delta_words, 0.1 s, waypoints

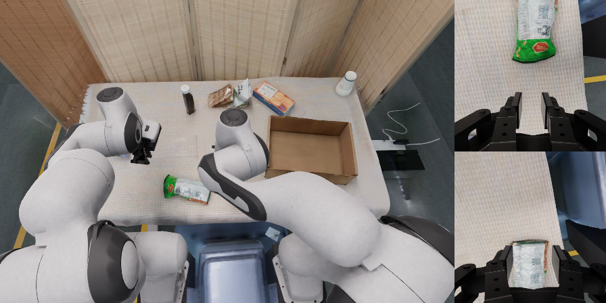R 0 878 374, -5 100 -5, -19 -6 -98, 40. L -289 879 441, 4 100 -6, -14 -6 -99, 21. Camera 1108, 0 88 47, 100 0 0

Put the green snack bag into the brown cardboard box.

R left 22 down 48 near 8 tipnear 2 cw 2 tipleft 1 close 1 L left 8 down 48 ccw 1 close 1
